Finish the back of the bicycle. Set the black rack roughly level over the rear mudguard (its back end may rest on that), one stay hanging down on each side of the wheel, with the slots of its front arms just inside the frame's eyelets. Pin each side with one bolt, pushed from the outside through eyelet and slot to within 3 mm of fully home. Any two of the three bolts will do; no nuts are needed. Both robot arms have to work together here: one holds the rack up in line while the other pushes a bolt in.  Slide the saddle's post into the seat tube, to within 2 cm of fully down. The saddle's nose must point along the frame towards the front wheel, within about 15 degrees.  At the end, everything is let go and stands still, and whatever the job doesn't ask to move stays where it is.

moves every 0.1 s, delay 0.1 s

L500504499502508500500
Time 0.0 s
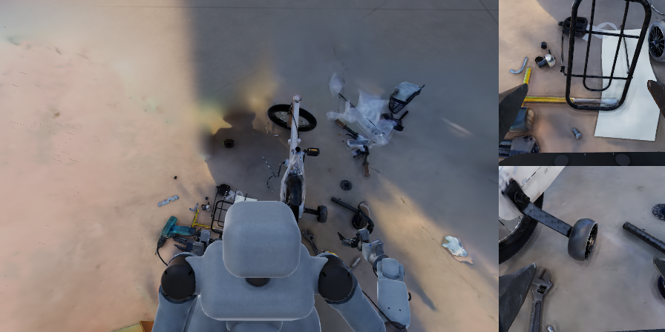C559 R623834360473558577595502532101e610749228 L454834359514558580598499483101e427757217

L500508497504516501500
L494514495504518503500
L496514495504518502500
L495514496503518502500
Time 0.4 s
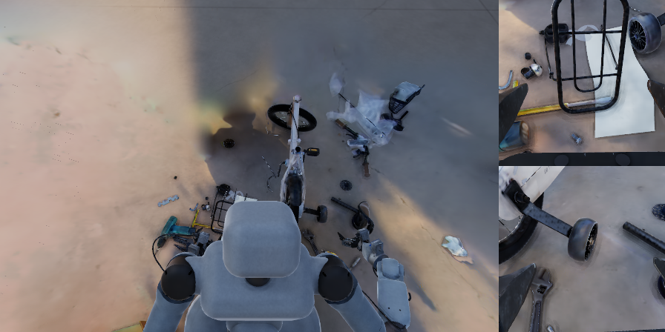C559 R623834360473558577595502532101e610749228 L455837358531554578592502462101e417755220

L494514497503518503500
L495513497503519504500
L496513497503519505500
L496512497503518505500
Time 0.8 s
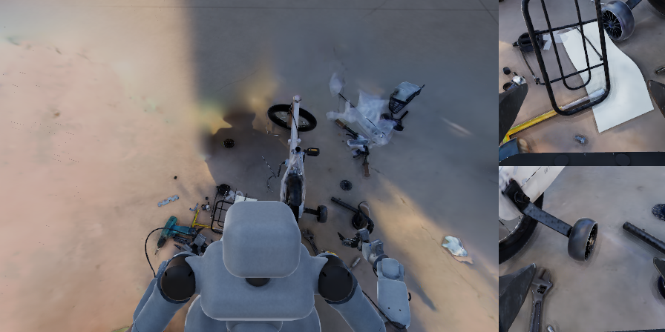C559 R623834360473558577595502532101e610749228 L455841357550552569578507438101e404754229

L497513497502518505500
L496513497501518507483
L496512498502518507483
L498511497501518507460
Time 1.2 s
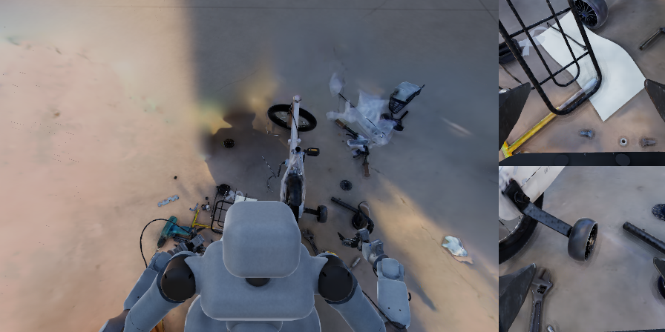C559 R623834360473558577595502532101e610749228 L454846355563554556558515420093e394754239

L497513497500518508460
L497511498501518509460
L497511498501517509462
L498511497500517509474
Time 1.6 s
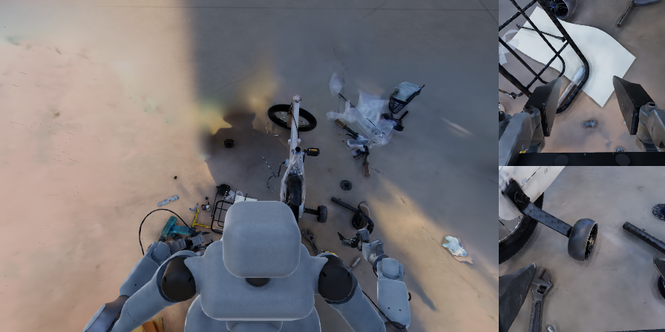C559 R623834360473558577595502532101e610749228 L453851353568562539534521408041e387754250

L498511498500516510487
L498510499500516511500
L498510498499515512500
L498510498499515512500
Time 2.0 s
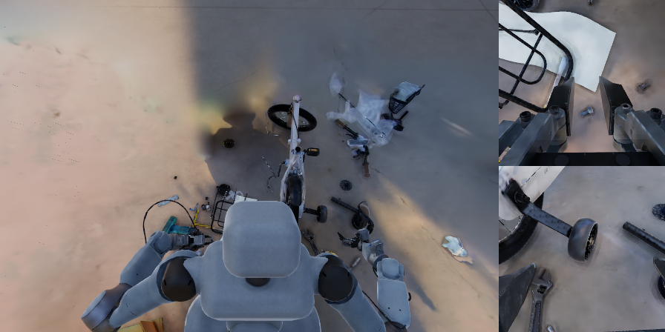C559 R623834360473558577595502532101e610749228 L453856352565573522508523403022e384755259

L500509498499515512500
L499509499499514513500
L499508499499513514500
L500508498498513514500
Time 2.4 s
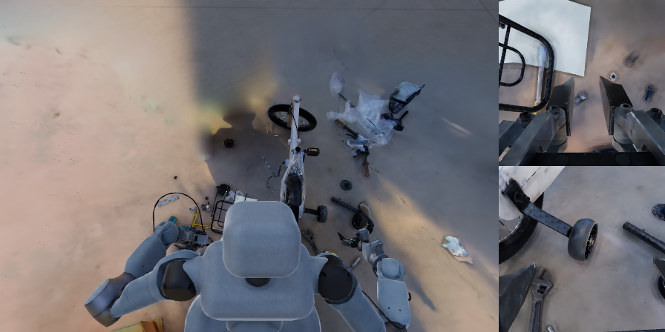C559 R623834360473558577595502532101e610749228 L451861350553584508483519403022e383757268

L501508498498513514500
L503504501499507508500
L504503501499505507500
L499506499499506510500
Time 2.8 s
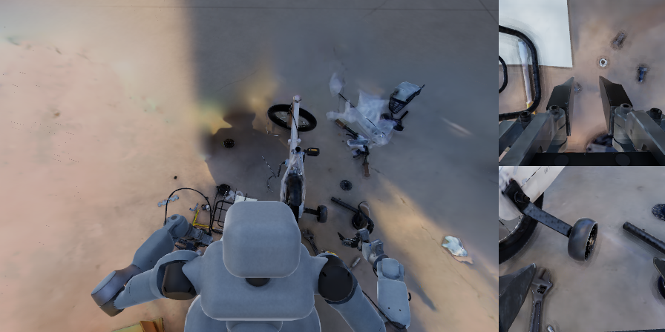C559 R623834360473558577595502532101e610749228 L451864349538592499467512406022e384760275

L503505499499507509500
L502505499498506509500
L501506499498506510500
L502506499499506510500
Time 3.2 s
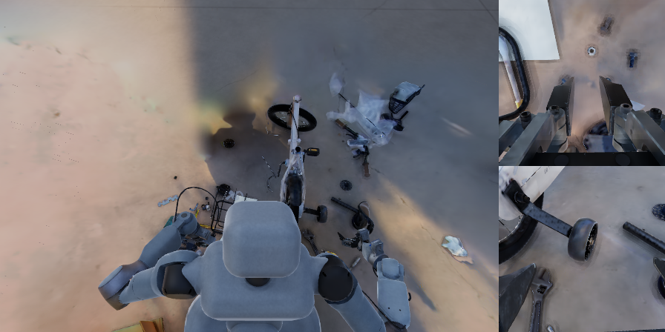C559 R623834360473558577595502532101e610749228 L450866348524597493458504410022e386764280

L502503500499504506500
L503500501e498497510
Le495495507
L498500500
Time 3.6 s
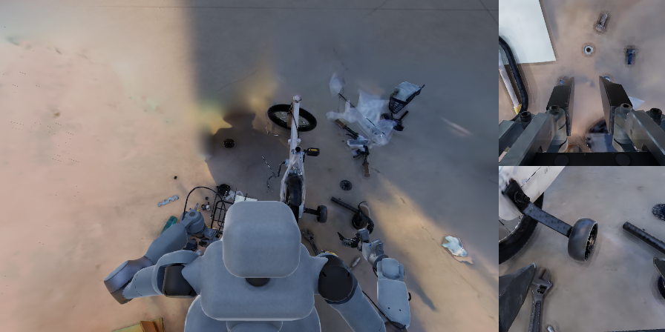C559 R623834360473558577595502532101e610749228 L451868348517598491453500412022e388766284

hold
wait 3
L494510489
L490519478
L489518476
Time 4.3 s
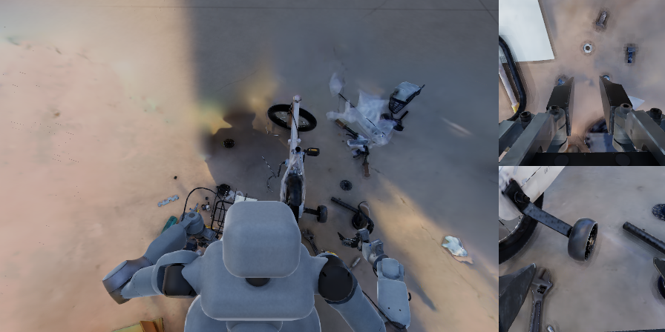C559 R623834360473558577595502532101e610749228 L450870346517598492454501411022e387765284

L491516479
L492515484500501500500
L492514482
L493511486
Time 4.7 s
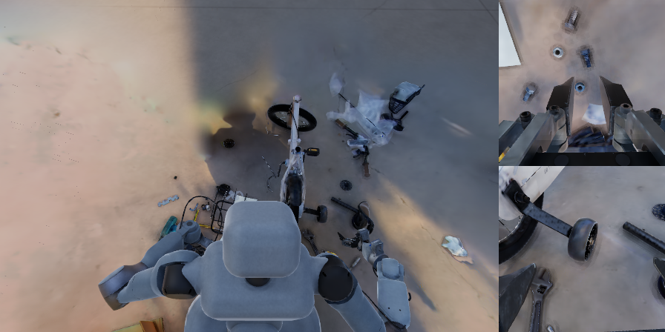C559 R623834360473558577595502532101e610749228 L447876338517598491453500412022e386763279

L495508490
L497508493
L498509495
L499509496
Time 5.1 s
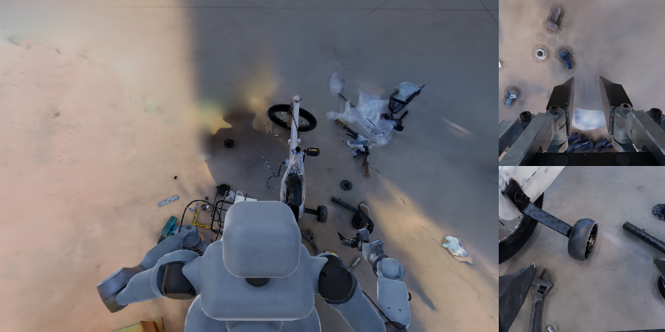C559 R623834360473558577595502532101e610749228 L445879335516598491453500412022e385762278

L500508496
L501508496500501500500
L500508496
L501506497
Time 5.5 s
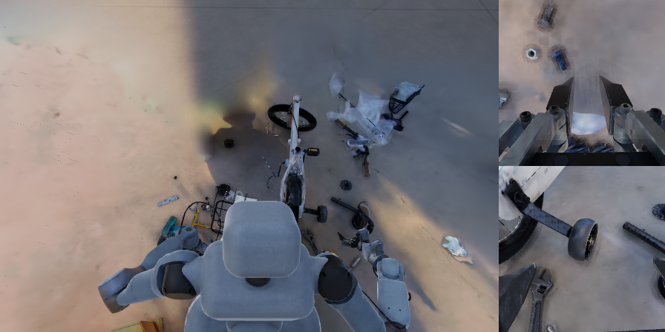C559 R623834360473558577595502532101e610749228 L444882334516598491453500412022e386763277

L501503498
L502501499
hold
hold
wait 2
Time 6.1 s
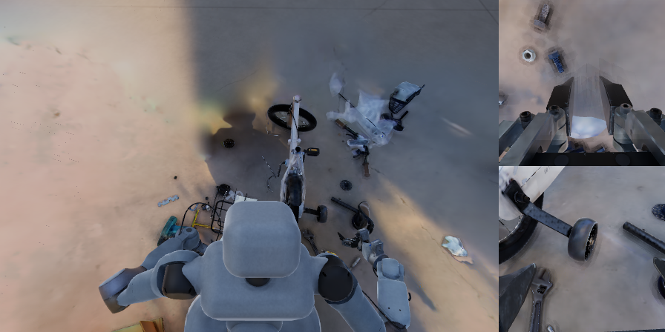C559 R623834360473558577595502532101e610749228 L444883334516598491453500412022e386764277

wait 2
L503500503500494500500
L506501507500487500500
L504500505500490500500
L503500505500492500500
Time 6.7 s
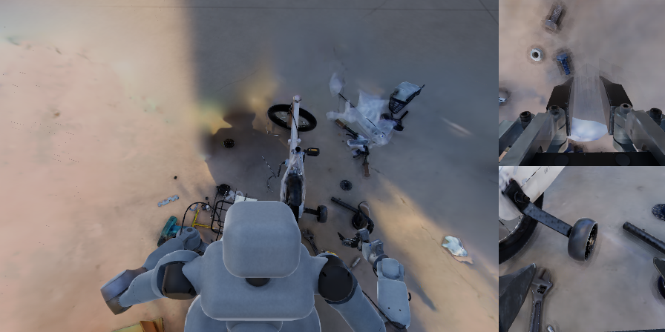C559 R623834360473558577595502532101e610749228 L446884335517598493461500408022e388765276

L503500506500490500500
L505500506500489499500
L503500505500489500500
L503500506500489500500
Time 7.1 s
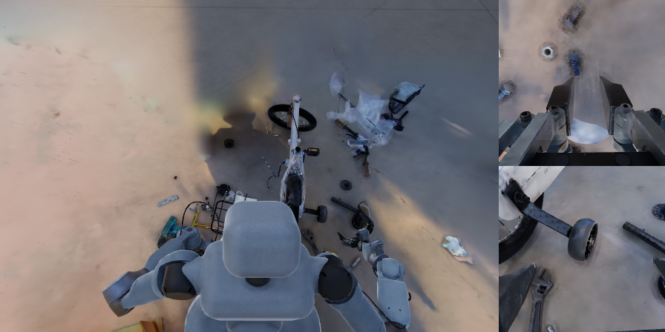C559 R623834360473558577595502532101e610749228 L447884337518598495474500403022e389767275

L505500506500490500500
L503500504500494500500
hold
hold
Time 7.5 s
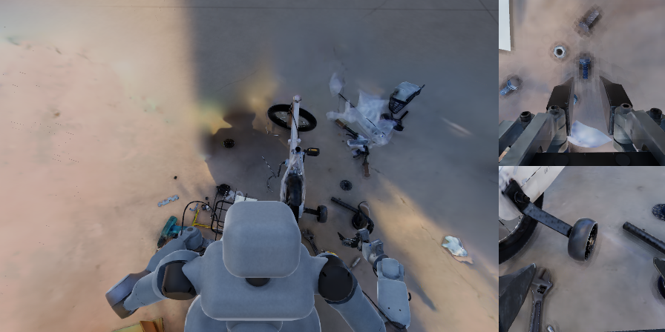C559 R623834360473558577595502532101e610749228 L449884338518598497484500401022e391768273

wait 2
L500505500
L500509500
L501509500
L500507501
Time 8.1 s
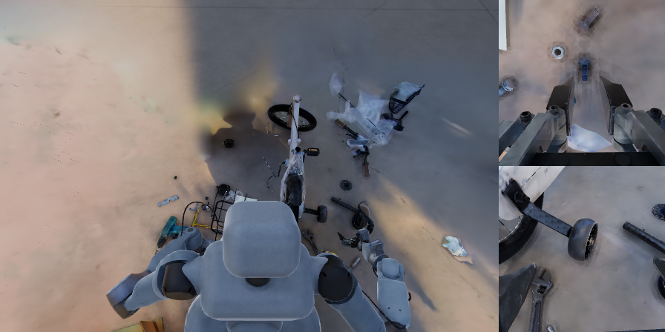C559 R623834360473558577595502532101e610749228 L449886338518598497485500401022e392769273

L501507501
L501508500
L501505500
L500504501
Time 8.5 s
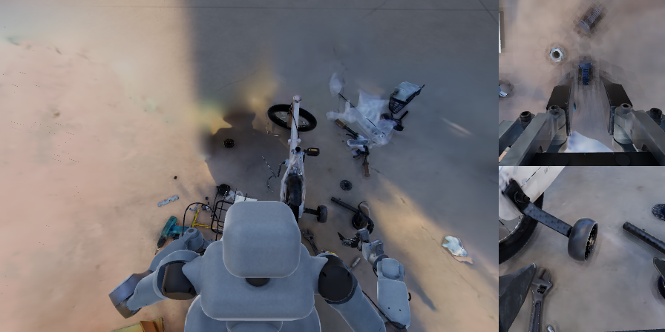C559 R623834360473558577595502532101e610749228 L449889338518598497486500401022e394771274

L501505502
L501504501
L500502500
L500502499500501500478
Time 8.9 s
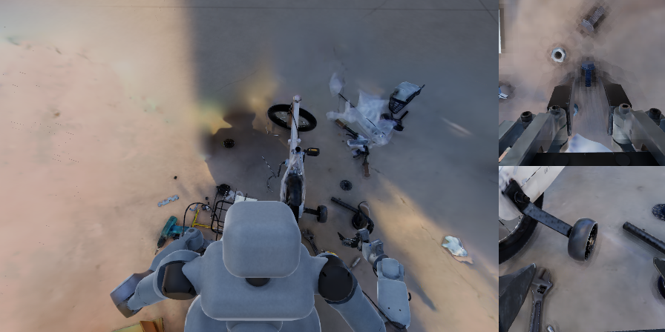C559 R623834360473558577595502532101e610749228 L449890339518598497485500401021e394771274

L500502499500501500478
L500501498500500500487
L500501499
hold
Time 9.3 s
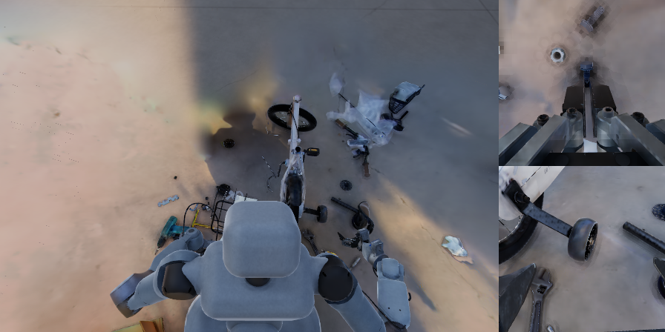C559 R623834360473558577595502532101e610749228 L449890339518598497485500401004e394771274

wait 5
R500488504500496493500 L500486500
R501475509500492485500 L500471500
R500465513501490482500 L499457507508501500496
R498466513501490482500 L500453512515502500496
R498468512500490483500 L501451510517503501496
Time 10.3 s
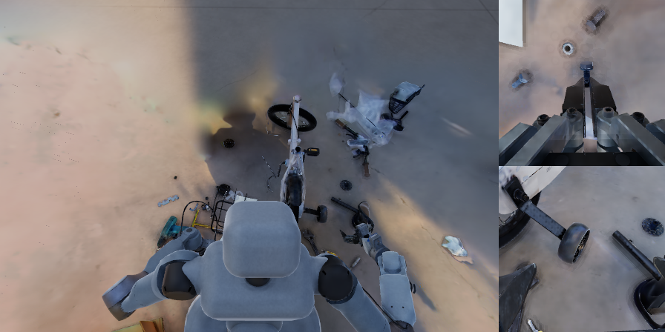C559 R623825364478563575590483541101e614743228 L448879340518598504485507401005e389765271

R498467512500490483500 L502449512519503500496
R498466512501490482500 L502449512520503499496
R497467512502489483500 L500450510519503500496
R496467513503489484500 L501450511519503500496
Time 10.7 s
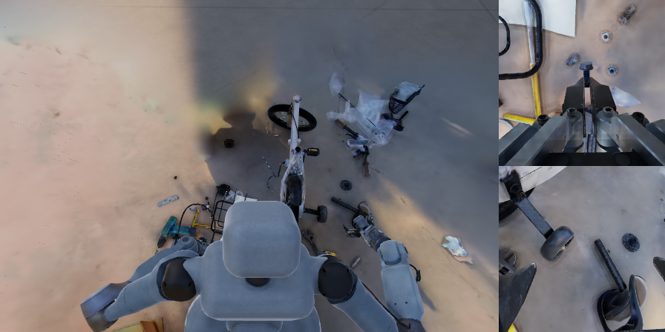C559 R624813368484567572576461553101e619735228 L447859346517594530482533407005e380750262

R496468512503489483500 L502450512519504499496
R494469512502489483500 L503452510518504499496e490464483
R493469513502489484500 L502453511518504499496e494467482
R491470513503489484500 L504453511518504498496
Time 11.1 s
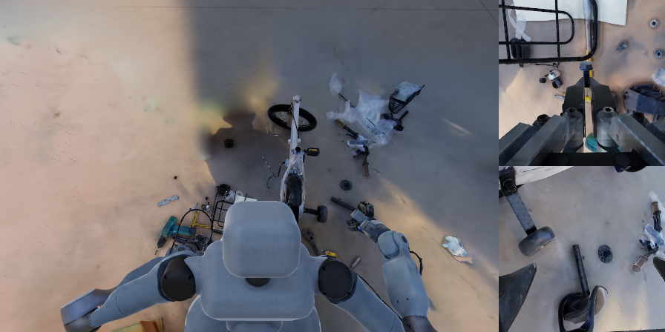C559 R622800373489568572555443561101e623729230 L447840351520581555478558421005e374735257

R490471512504488484500 L505454512518505499496
R487471513504487485500 L508454513519505498496
R485472513504487485500 L509455515519505498496e504486482
R483474514505487485500 L511457515518505498496e507495479
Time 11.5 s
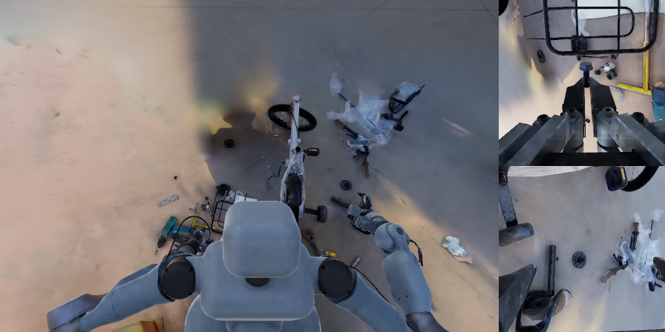C559 R619788378493566574529430565101e626725232 L450820357526563574475578442005e373725252

R481475513505487485500 L513457517518504497496
R481478512504488487484 L515463516516505497496
R481481511504489489484 L515468515515505497496
R485487509503491491488 L512475513512503498496
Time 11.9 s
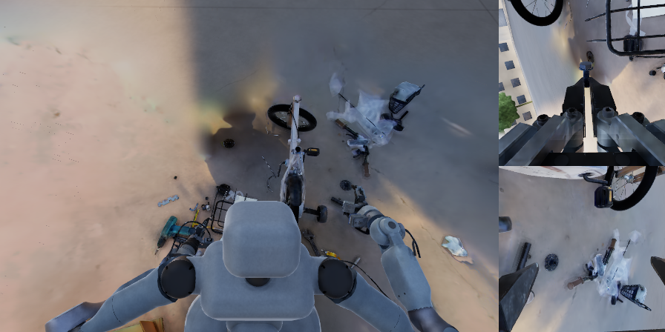C559 R612779384493563577503423563094e629722235 L455804364533541585475591466005e375725247

R484488508503491491471 L513477513511503498496e507515494
R481486510504490490474 L518473516513505497496e507519496
R482488509504491492481 L515477514512504498496
R481489508504490492469 L516478514512504498496
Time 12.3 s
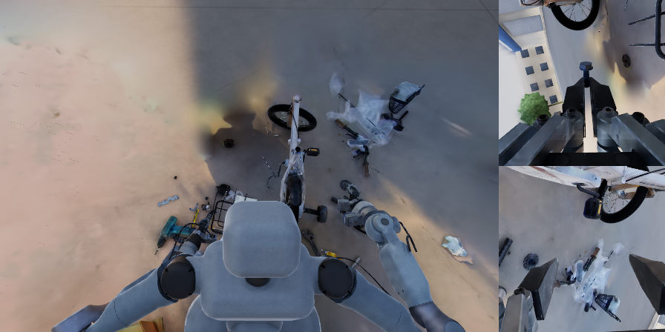C559 R606774387491560579485420558063e631720239 L461794369539525589476596484005e378731245

R480489508504489490473 L521476515513505497496
R481490508503491492481 L518480514511504497496
R480491507503491492482 L519482514511504497496
R478490508504489491486 L524480516513505497496
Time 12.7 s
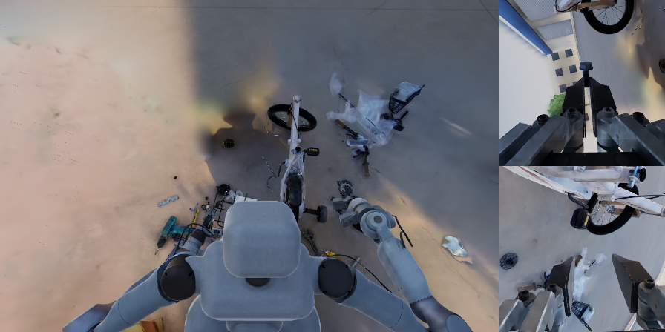C559 R599770390488557581467421551034e633719242 L468785374545508589480598502005e381740247

R480491507504490493491 L521482514512504497496
R480492507504490493500 L522484513512505497496
R477492507504488491500 L527485513513506497496
R479494505503490493500 L522489512511504498496
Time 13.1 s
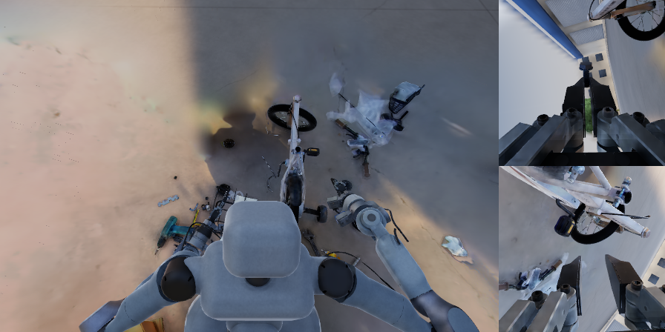C559 R591766394483554582451423540023e636717247 L478778379552490585485597521005e386753250

R479494505504490493500 L525493511511505497496
R476494506505488491500 L532494510513506496496
R479496504503490493500 L525497509510505497496
R479498503503490494500 L526500508510505498496
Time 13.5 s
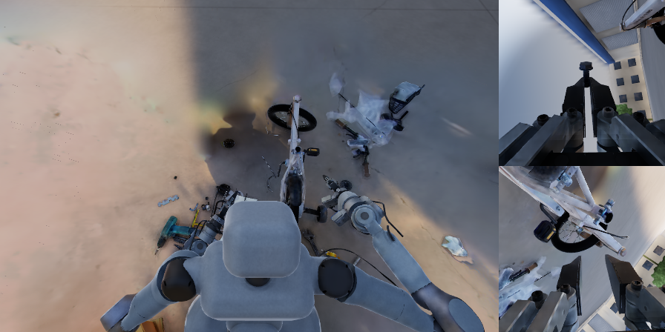C559 R582763396476551582437427527023e638715252 L489775383557473578491592538005e395766256

R476497504504488492500 L531500508513506497496
R479499502503490494500 L529502507510505497496
R476498501504488493500 L513504506504502499496
R470499501505485491500 L502501503
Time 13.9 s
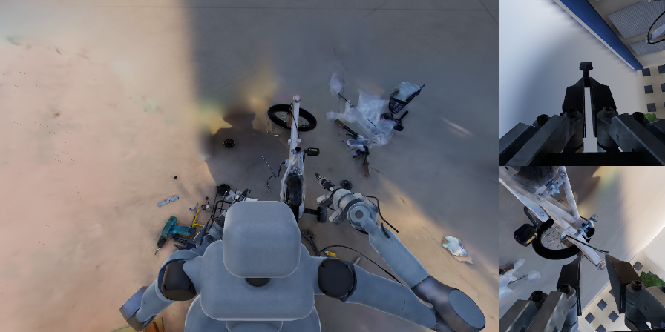C559 R574762398469549581427433513023e640714257 L500775385561461569497586551005e403776264

R467500501505484491500
R467502499505484491500
R468503498505484490500
R468504497505483490500
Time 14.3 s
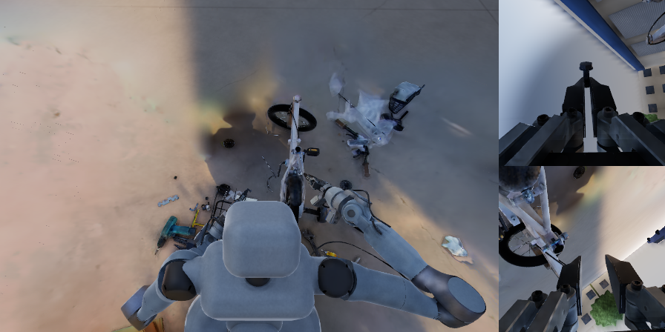C559 R560761398458548577418444489023e643711265 L500775385561460569498586552005e404777264

R468505496505483491500
R470507495505484492500
R469508494505483492500
R469509493504483492500
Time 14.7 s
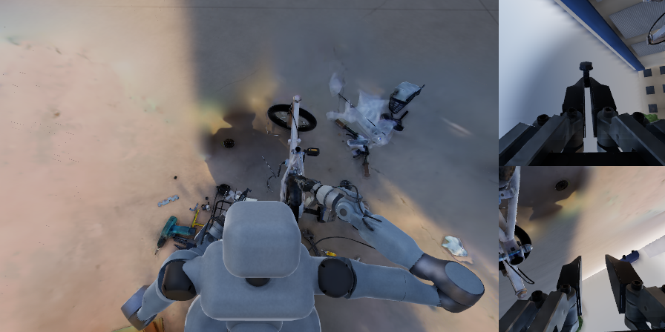C559 R547762396446547569417457464023e644708274 L500775386561460569498586552005e404777264

R470509493505483492500
R470509492505483492500
R471510492505484492500
R470509492505483492500
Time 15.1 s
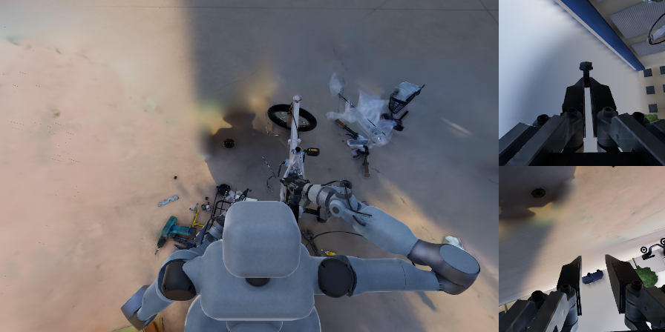C559 R534765392436549558425471441023e645705286 L500775386561460569498586552005e404777265

R472509492505484493500
R477508494504487494500
R482507495503490496500
R490504498502494498500
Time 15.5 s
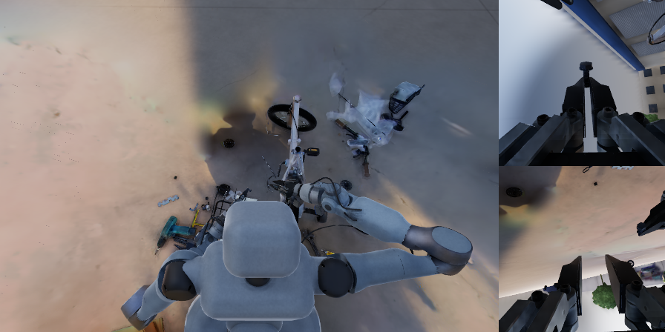C559 R523768389429552548437483425023e643701297 L500775386561460569498586552005e404777265

R492504498501495498500
R491503497501495498500
R491503497502495498500
R493503498502495498500
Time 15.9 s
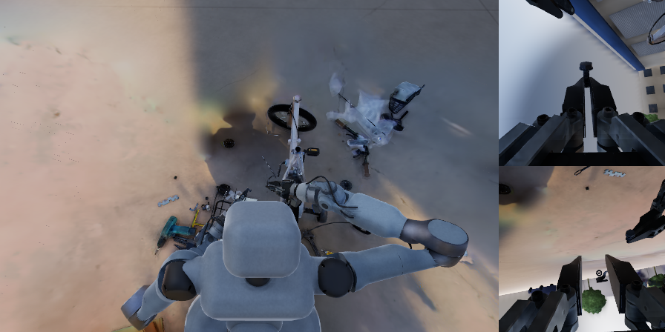C559 R519769388427553543442486420023e642700303 L500775386561460569498586552005e404777265

R493503498501496498500
R493503498501496498500
R493503498501496498500
R495502499501497499500
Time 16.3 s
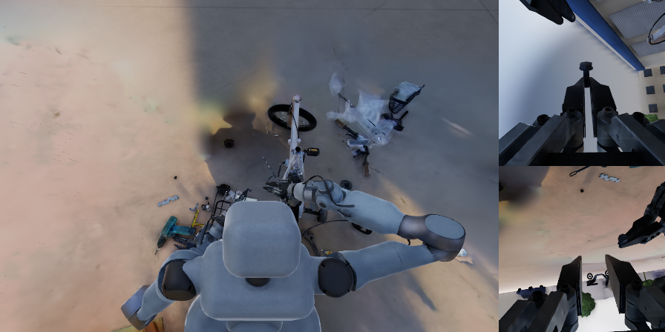C559 R516770387426554540447490416023e641699306 L500775386561460569498586552005e404777265

R498501500
hold
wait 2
R488505495
R480508492
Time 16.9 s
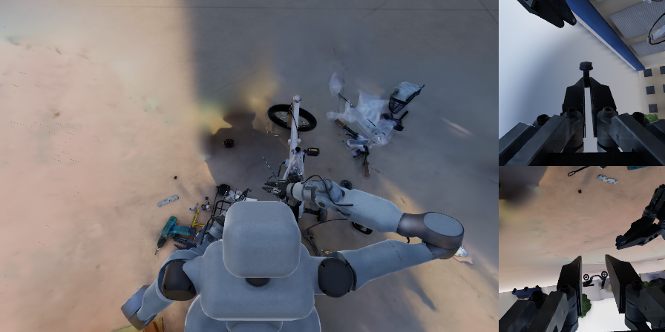C559 R515771387426554539448491415023e641699308 L500775386561460569498586552005e404777265

R482506489
R486505492499499499500
R486504495
R486504494
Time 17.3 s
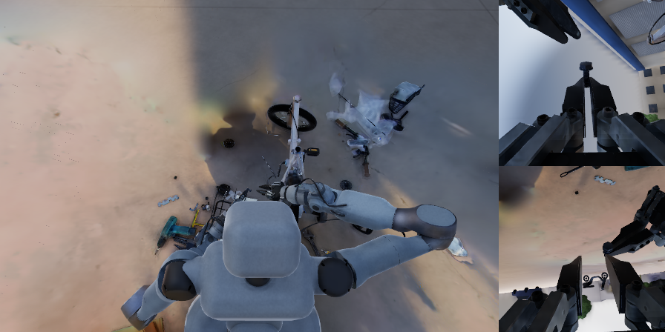C559 R508773384426555539449491415023e639698314 L500775386561460569498586552005e404777265

R489502495
R492501496
R493501499
R493502501
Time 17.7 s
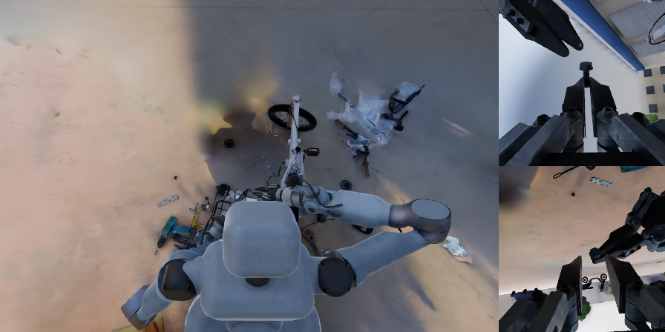C559 R504775383426555538449491415023e637698319 L500775386561460569498586552005e404777265

R493503502
R494503503
R495502503
R498500503
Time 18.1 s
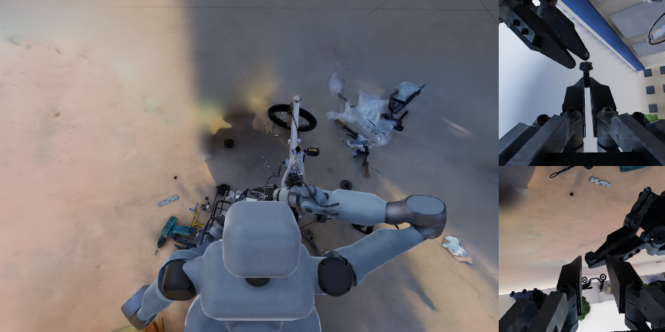C559 R502776383426555538449490414023e635698322 L500775386561460569498586552005e404777265

R499499502
hold
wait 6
R499502501
R498504503
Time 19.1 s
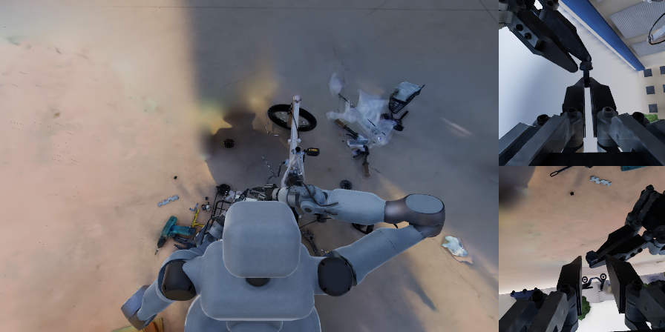C559 R501776383426555538449491415023e635698323 L500775386561460569498586552005e404777265

R499504502
R500502501
R500500500500500500477
R500500500500500500477
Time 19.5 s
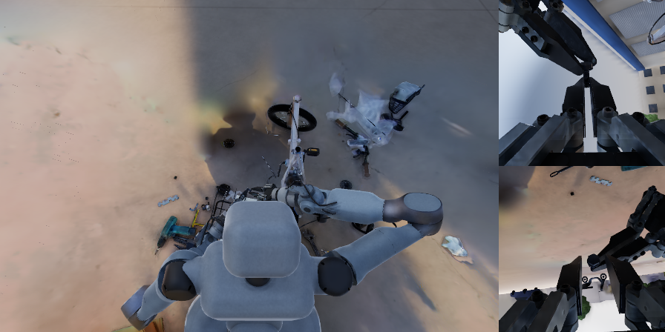C559 R501777384426555538449491415018e634698325 L500775386561460569498586552005e404777265

R500500500500500500486
R500500500500500500490
R500500500500500500490
R500500500500500500490
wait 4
L500501500500500500524
L500501500500500500524
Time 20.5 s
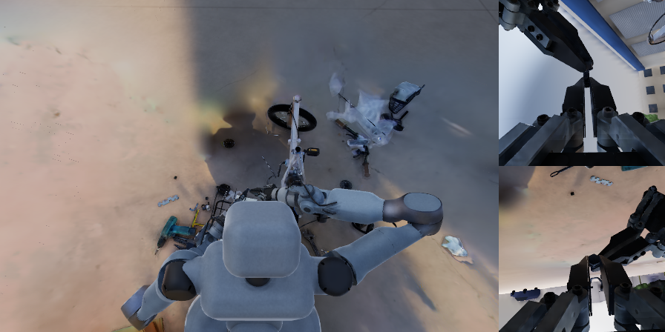C559 R501777384426555538449491415011e634698325 L500775386561460569498586552006e404777265

L500500500500500500519
L500500499500500500505
hold
hold
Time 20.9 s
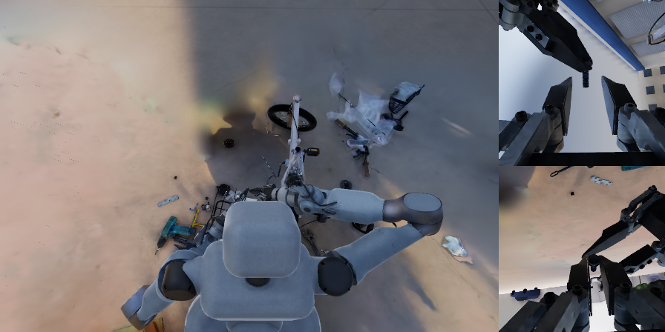C559 R501777384426555538449491415011e634698325 L500775386561460569498586552027e404776264

hold
L491506490
L482512480
L483515482
L482519488495501501500
L477523491491503501500
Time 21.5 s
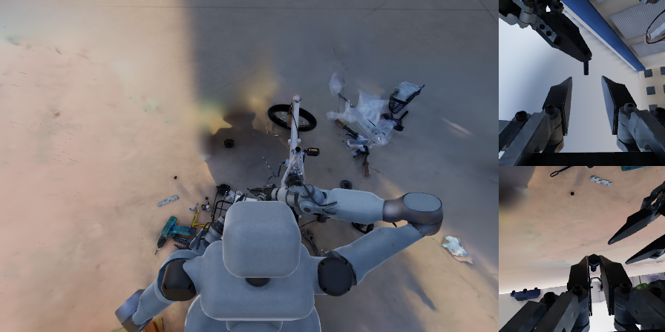C559 R501777384426555538449491415011e634698324 L494779379561461569498586551027e400773260

L484517494494502501500
R514497504503499500490 L488516499493502501500
R529495509507498500490 L486519501490503501500
R537495514507500500490 L482522502489503502500
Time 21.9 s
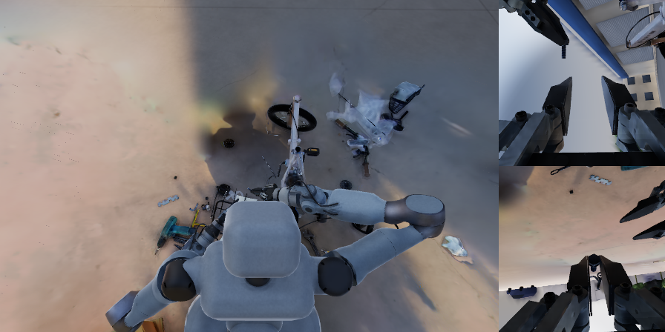C559 R504776385425553539451494413011e636698321 L488786378564469570499591541027e395767259

R535495512506499500490 L483522502489503502500
R535493512507498500490 L483523502488504502500
R536494513507499499490 L482523503489504502500
R536495513506498498490 L482523503489503503506
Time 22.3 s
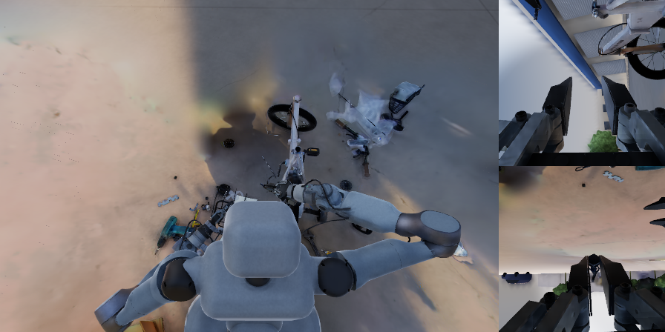C559 R517774389424549542454503411011e641699307 L481795379568482571499597525027e388761260

R536494512506498497490 L482524503488503503506
R537494514506498497490 L482522502489503503500
R536495512506498497490 L482523502489503503540
R538496513506498496490 L481524502489503503540
